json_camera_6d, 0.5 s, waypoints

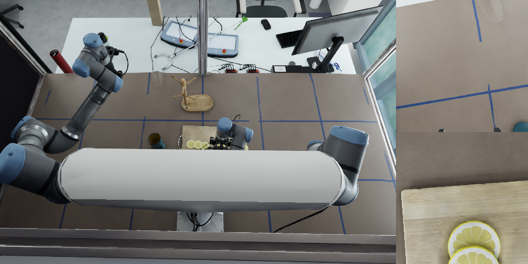R 145 90 1595, 2 42 91, -99 -11 7, 76. L -470 -281 1398, 1 42 91, 98 16 -8, 60. Camera 1516, -2 -42 -91
{"right": {"position": [0.145, 0.090, 1.595], "rotation": [-0.127, 0.900, -0.416, -0.992, -0.107, 0.071], "gripper": 0.076}, "left": {"position": [-0.470, -0.281, 1.398], "rotation": [0.180, -0.894, 0.411, 0.984, 0.160, -0.084], "gripper": 0.060}}

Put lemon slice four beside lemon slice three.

{"right": {"position": [0.146, 0.091, 1.595], "rotation": [-0.128, 0.900, -0.416, -0.992, -0.108, 0.072], "gripper": 0.044}, "left": {"position": [-0.470, -0.281, 1.398], "rotation": [0.180, -0.893, 0.411, 0.984, 0.160, -0.083], "gripper": 0.060}}
